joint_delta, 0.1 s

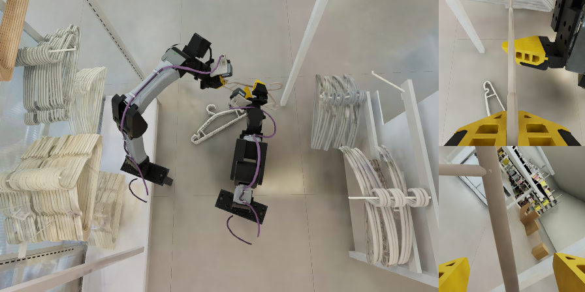R joints 11 104 37 68 -11 -54, 458 -111 604, 93 37 1, 21 -54 81, 59. L joints -19 112 108 -58 30 42, 413 -3 648, 22 -61 -76, -94 -35 1, 3. Camera -46 -226 1543, 23 15 -96, 35 -93 -6

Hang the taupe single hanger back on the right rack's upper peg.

R500503503502505498496 L500500500500500500497
